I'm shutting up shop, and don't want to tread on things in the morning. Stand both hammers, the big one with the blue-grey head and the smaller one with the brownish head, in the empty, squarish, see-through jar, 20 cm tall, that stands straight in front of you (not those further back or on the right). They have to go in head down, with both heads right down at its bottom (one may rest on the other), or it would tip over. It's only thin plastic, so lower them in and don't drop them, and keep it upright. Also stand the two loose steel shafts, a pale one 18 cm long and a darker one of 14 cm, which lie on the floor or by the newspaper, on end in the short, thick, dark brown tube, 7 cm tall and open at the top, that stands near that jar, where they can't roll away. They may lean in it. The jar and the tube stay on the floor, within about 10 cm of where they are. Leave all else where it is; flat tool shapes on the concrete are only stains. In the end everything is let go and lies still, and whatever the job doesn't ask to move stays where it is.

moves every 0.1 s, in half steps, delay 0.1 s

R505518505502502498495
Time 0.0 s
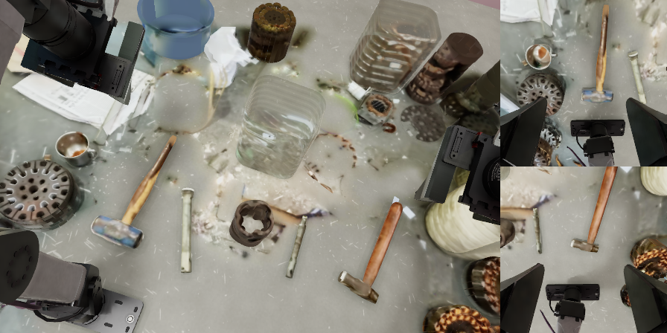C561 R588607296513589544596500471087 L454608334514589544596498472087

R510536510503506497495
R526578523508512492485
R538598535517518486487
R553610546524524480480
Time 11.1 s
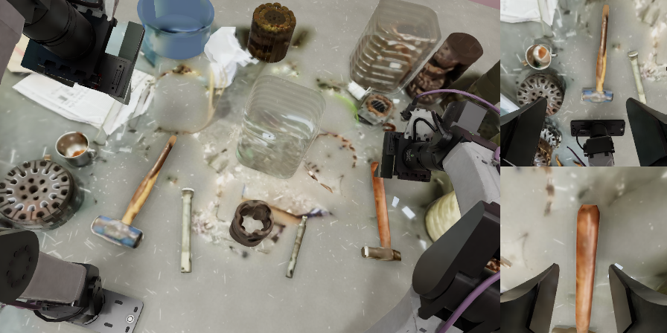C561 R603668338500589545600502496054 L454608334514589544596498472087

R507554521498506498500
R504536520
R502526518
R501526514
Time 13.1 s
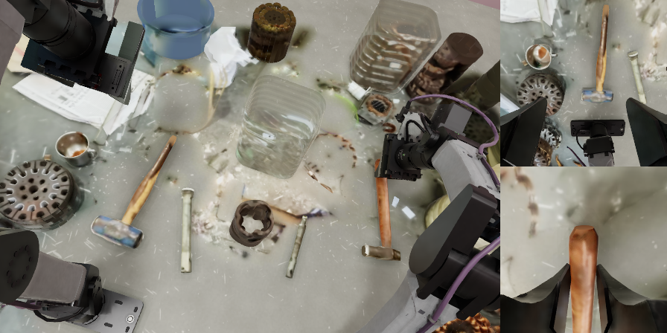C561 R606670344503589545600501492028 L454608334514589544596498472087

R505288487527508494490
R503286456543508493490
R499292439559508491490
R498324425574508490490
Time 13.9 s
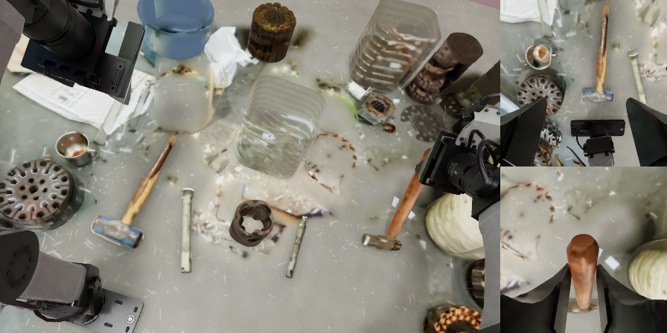C561 R606634325516558580598499481028 L454608334514589544596498472087

R491394475588494481490
R492364492573490480490
R493332506561490479490
R485300518547490480490
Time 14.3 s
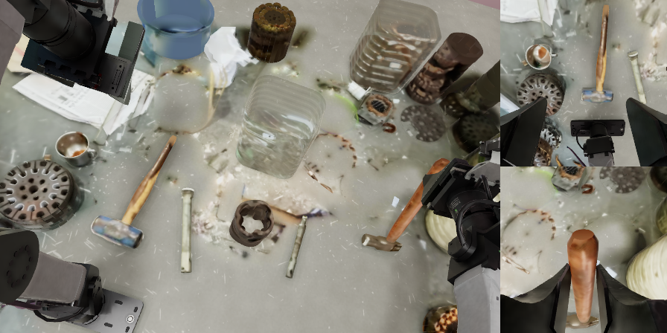C561 R605631320519538591598501479028 L454608334514589544596498472087

R481268514544492478490
R462236512542496478490
R440234507539498481490
R416256502534500486490
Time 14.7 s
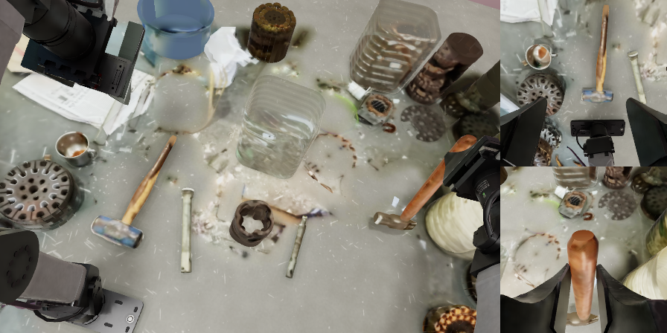C561 R603606324518526595598498482028 L454608334514589544596498472087

R411280495529504492490
R413296488528508496490
R417300485528512496490
R415304488532514497490
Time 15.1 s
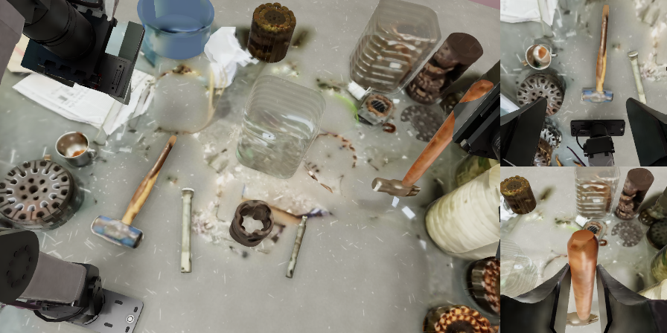C561 R587581327515521597599499485028 L454608334514589544596498472087

R415316494534516499490
R410334499537516502490
R406342502540516504490
R401362507544516507490
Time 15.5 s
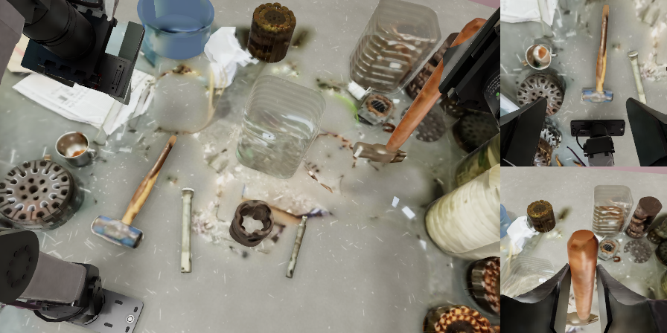C561 R568564331513515598599499487028 L454608334514589544596498472087

R398378510547516508490
R403402513549516510490
R408406520556518512490
R429410520559518516490
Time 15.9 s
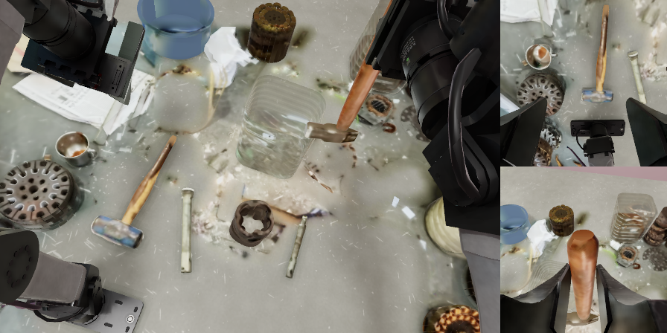C561 R545564337511512599599497489028 L454608334514589544596498472087

R445414518557518518490
R474408510553518517490
R492398500551518518490
R510390488549514518490
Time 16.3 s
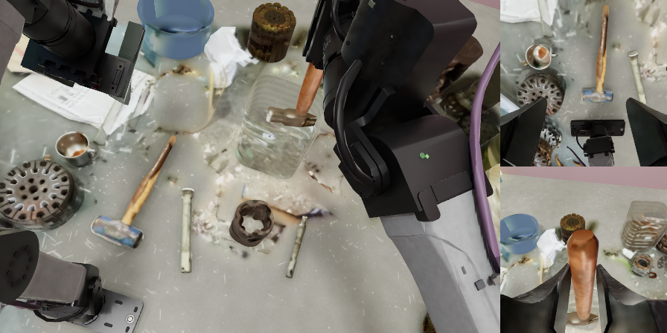C561 R533569343514506599599497486028 L454608334514589544596498472087

R518388480545512517490
R520392477542510515490
R517396476538506516490
R515400476538504514490
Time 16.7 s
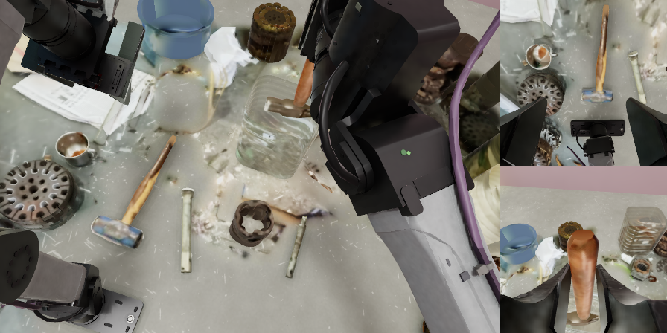C561 R534567343517501598598499483028 L454608334514589544596498472087

R513402477536504515490
R513402477536504515490
R513404477536504515490
R513404477536504515490
R513404477536502515490
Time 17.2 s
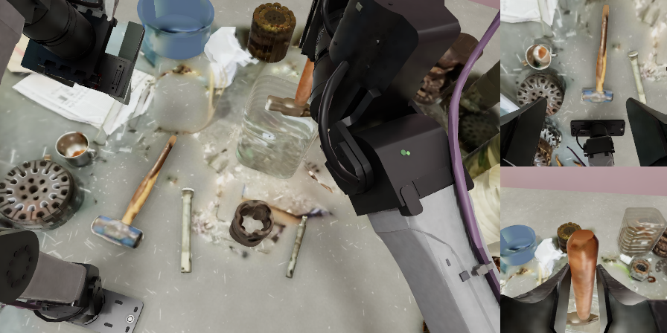C561 R534567343518501598598499482028 L454608334514589544596498472087

R511404477536502515490
R511404477536502515490
R511404477536502515490
R511404477536502515490
R511404477536502515490
R511408477534502515490
R511414477532502514490
R511422477527502512490
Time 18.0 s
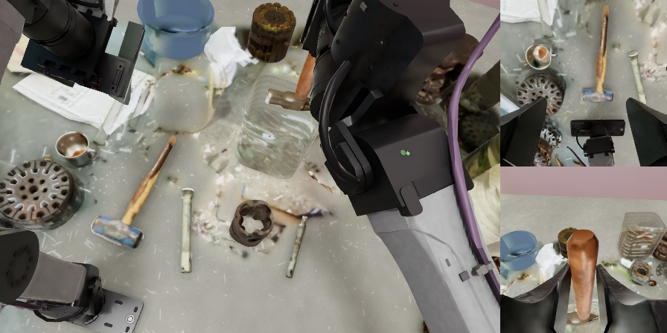C561 R534564343518497598598500482028 L454608334514589544596498472087

R511428477525500513490
R511430477525500511490
R509430477525500511490
R509430477525500511490
R509432477525500513490
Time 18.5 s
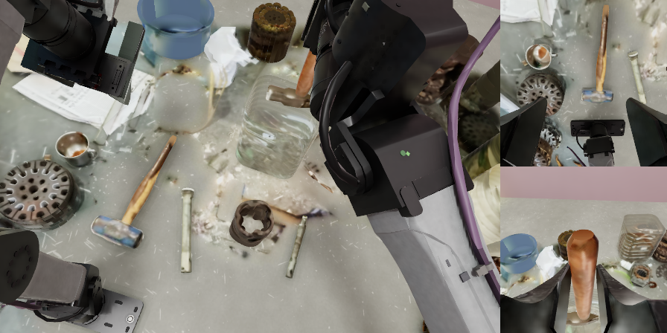C561 R534563343519496598598500481028 L454608334514589544596498472087

R509432477523500513490
R509432477523500511490
R509434477523500511490
R509434477523500511490
R509434484525500511490
R508434492525500513490
R508444508525502513490
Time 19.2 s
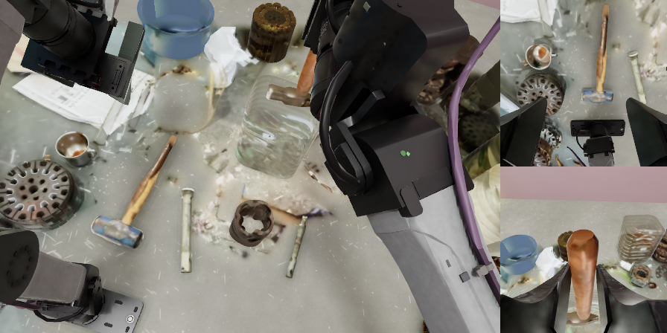C561 R534563343519496598598501481028 L454608334514589544596498472087

R509454523523504511490
R508470545521506510490
R506488564518508508490
R510504574516510507490
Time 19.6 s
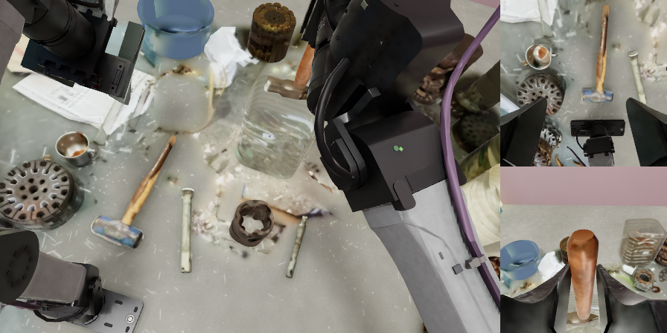C561 R533564348520494598598502480028 L454608334514589544596498472087

R516504572516510507490
R519512557519508510490
R518522545519506510490
R516544535517504511490
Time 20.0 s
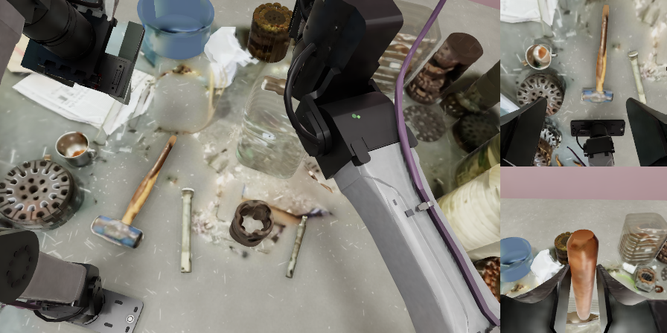C561 R534574357524496597597501476028 L454608334514589544596498472087

R511562532514502509490
R512568534513502512490
R510566539515500513490
R511558543516500515490
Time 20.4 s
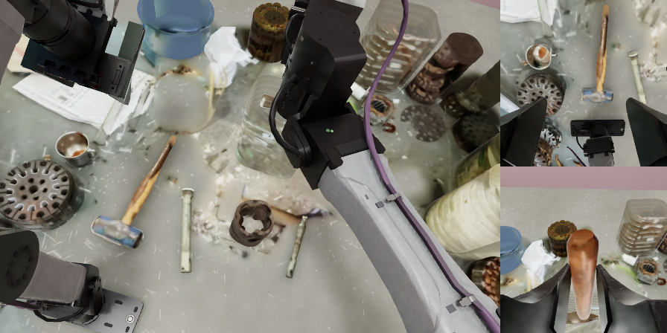C561 R535591360525501597597498475028 L454608334514589544596498472087

R512556545516500515490
R507554543516498515490
R505554542515496513490
R501544534517496513490
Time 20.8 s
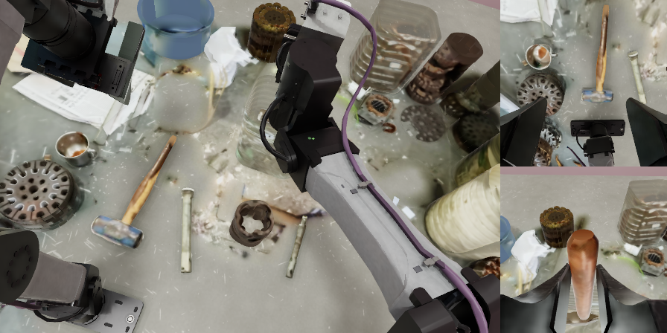C561 R537607365527504596596498473028 L454608334514589544596498472087

R502534528517496513490
R501516522519496512490
R502504518521496514490
R504492518521498514490
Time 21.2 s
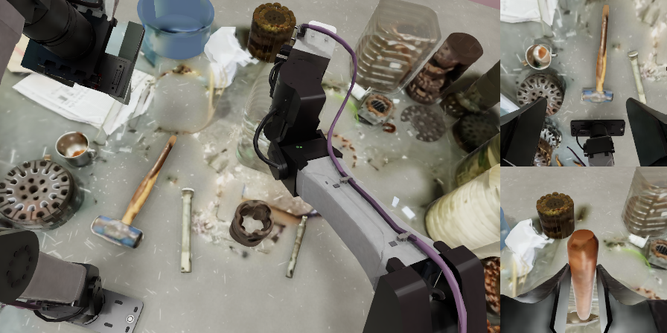C561 R537617366527505596596498474028 L454608334514589544596498472087

R503486516521498512490
R506510509510498508490
R509536502503498505490
R511560495495498503490
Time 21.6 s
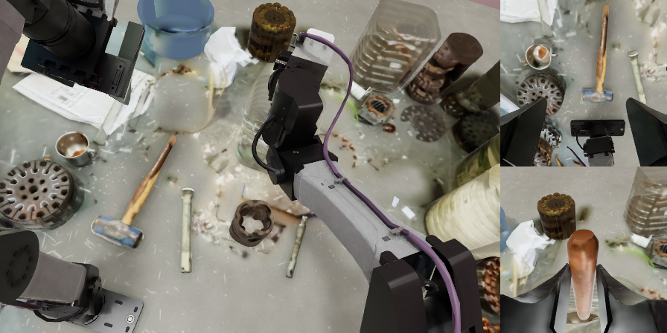C561 R537620366526505596596499474028 L454608334514589544596498472087

R513572493490498502490
R510546500497498503490
R508522507501498506490
R506522507
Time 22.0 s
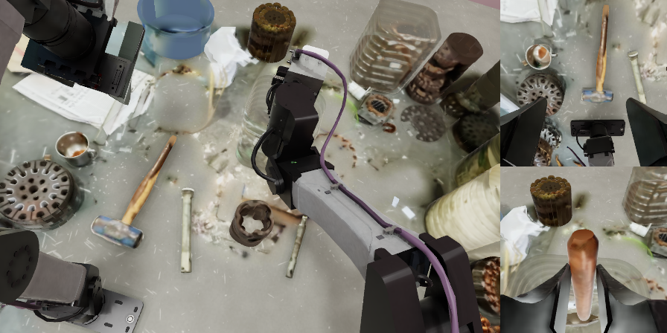C561 R538626364527508596596497473028 L454608334514589544596498472087

R506522507
R506524507
R506522507
R503522505
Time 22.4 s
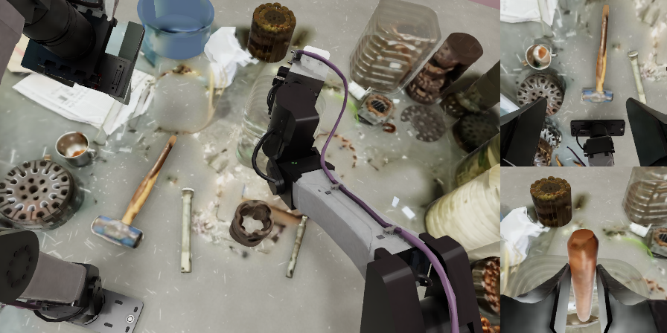C561 R538626364527508596596497473027 L454608334514589544596498472087

R501522506
R501522506
R501522506
R501522506
R501522506
R499522506
R499522504
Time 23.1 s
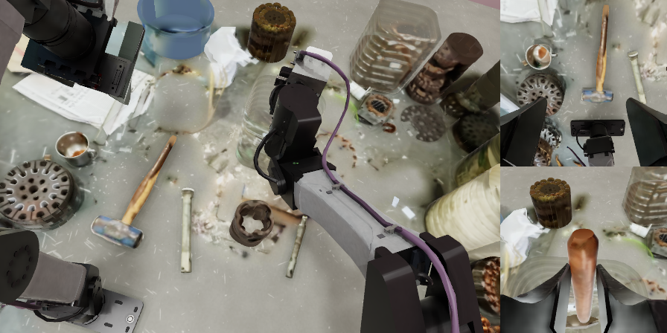C561 R539626365527507596596499473028 L454608334514589544596498472087

R494520501
R494520499494496501490
R494520499494496501490
R492520500494496499490
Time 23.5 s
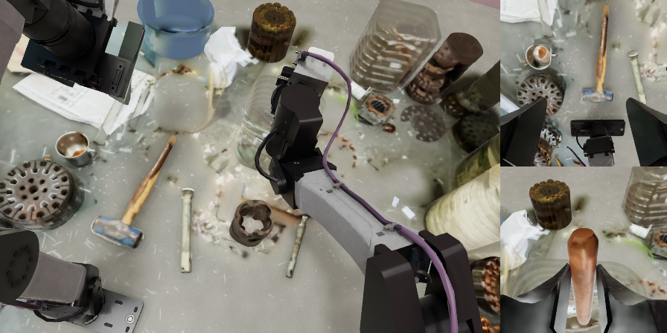C561 R540626365527506596596499473027 L454608334514589544596498472087

R492520500494496499490
R492520500494498499490
R492520500494496499490
R492520500494498499490
R491520498494498499490
R492520500494498499490
R492520500494498499490
R496506499496498501522
R500492500498500500522
R500494500498500500520
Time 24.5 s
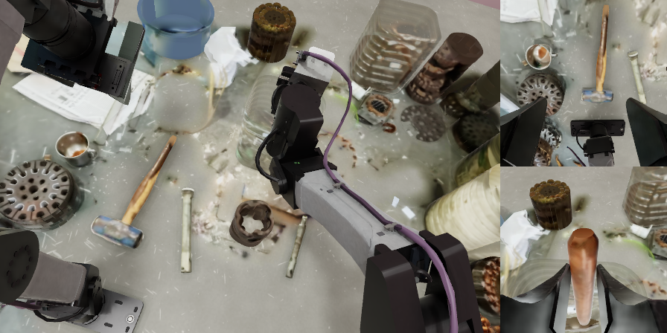C561 R539626365526506596597501474047 L454608334514589544596498472087

R503496497
R500490490
R498482480
R492460455497502495500
R487438429497502495500
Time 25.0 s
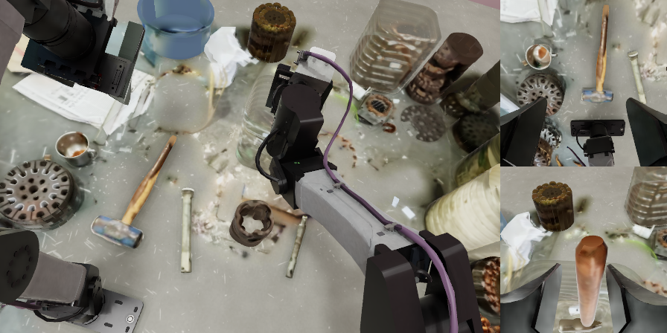C561 R539625365526505596597502474048 L454608334514589544596498472087

R488418396487500497505
R490414377477502497505
R534446364449504501516 L507518505496500501495
R576482359425504502514 L513536512490500502495
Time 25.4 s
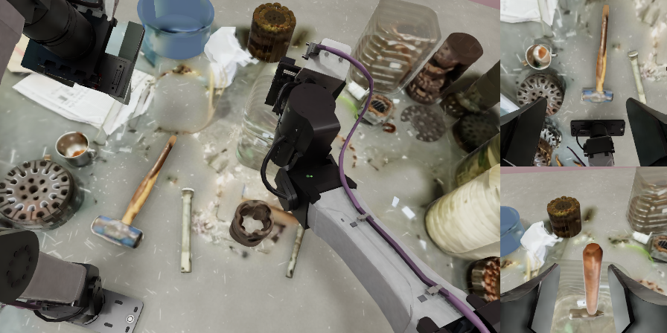C561 R536607350522505597597506478057 L454608334514589544596498472086

R608512356411504503520 L528578525479502507485
R628540345401500505512 L541614538471500508488
R633560332393498509517 L547640547466500512481
R628564318392494513511 L546646551466496514488
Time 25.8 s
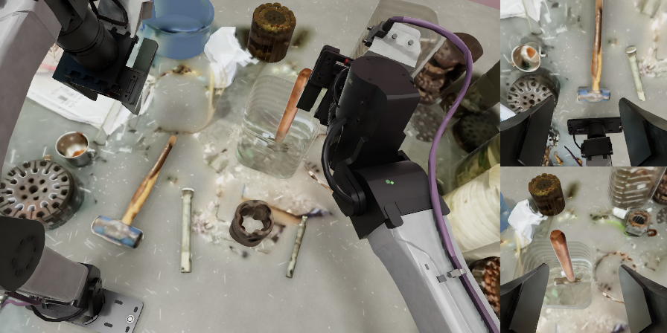C561 R555601337526533591596505471080 L461623337513595529595496469067

R618558310395492517507 L544644552470496515487
R603556307400488520500 L543644548472496514493
R584556312402484521500 L538646541473496516500
R576562322403482523500 L534646534471496517500
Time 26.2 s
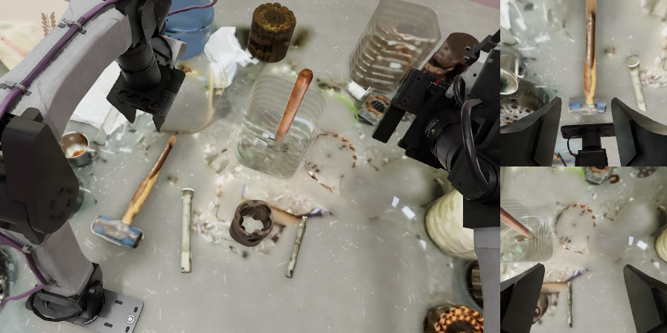C561 R580600317527563573593503463087 L469646344507599511595496468054

R548562346415480523500 L521620522476496513500
R520552367429478522500 L511592512482496512500
R484536397449476517500 L501548504492496508500
R469522423464480512500 L498522498495496507500
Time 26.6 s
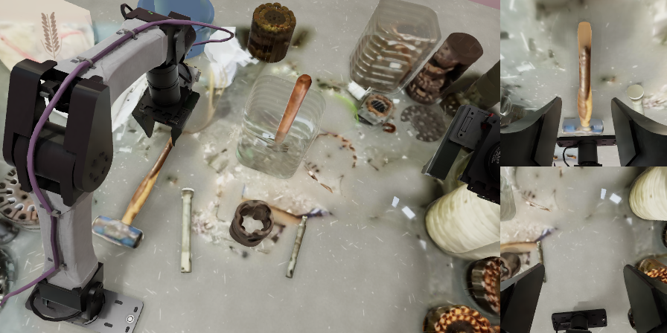C561 R592606303520583552593500464087 L472662348503600501595497469054

R466516440474484510500 L496514493495498505500
R472512449477488507500 L496512491495498505500
R475510452479490507500 L495512489493498506500
R477510452479492507500 L495512489493498506500
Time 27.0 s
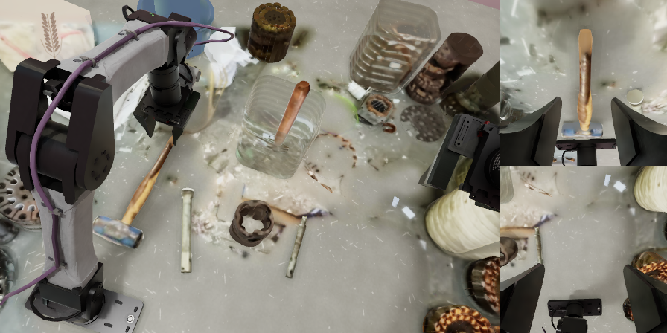C561 R590607302517585550594501467087 L472662349504600502595497470054

R478508454481492506500 L493512487493500506500
R478508454481492506500 L495512487493500506500
R480508455480492504500 L493512487493500506500
R480508455480492504500 L493512487493500506500
R480508455480494504500 L495512487493500506500
R480508455480494504500 L495512487493500506500
R480508455480494504500 L493512487493500506500
R480508455481494506500 L493512487493500506500
R480508455480494504500 L495512487493500506500
R480508455480494504500 L493512487493500506500
R480508455480494504500 L493512487493500506500
R480508455481494506500 L493512487493500506500
R480508455480494504500 L495512487493500506500
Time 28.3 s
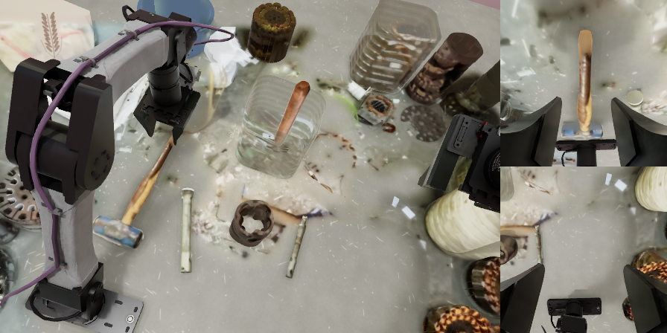C561 R590607301516585550595501468087 L472662349504600503595497470054

R480508457481494506500 L493512487493500506500
R483510459483494506500 L495512487493500506500
R483510461483494506500 L495512487493500506500
R483510461483496506500 L495512487493500506500
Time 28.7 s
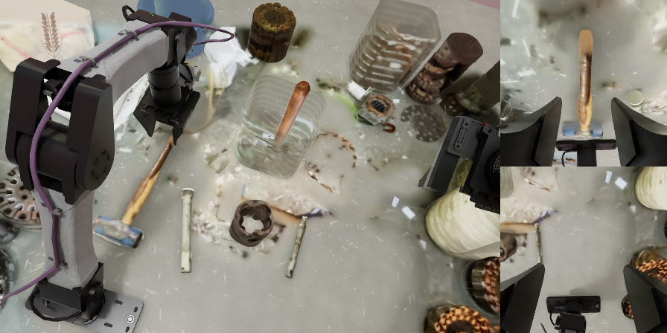C561 R590607301516585550595500469087 L472662349503600503595498470054

R482510463483496506500 L495512487493500506500
R482510463483496506500 L495512487493500506500
R482510463483496506500 L495510489493498506500
R482510463483496506500 L496506491495498503500
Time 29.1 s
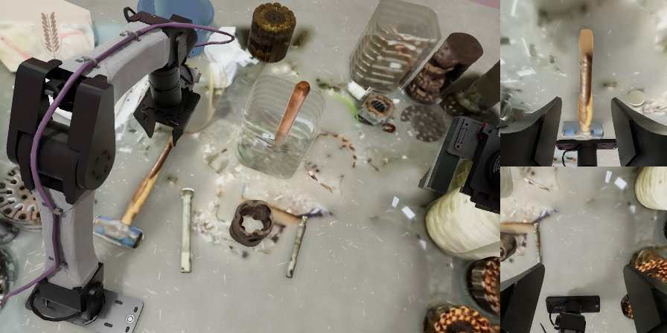C561 R590607301516585550595500469087 L472663348502600502595499470054

R482510463483496506500 L496502493
R484510465485496505500 L496500493
R485510470487498505500 L496500493
R489510476489498505500 L496498493
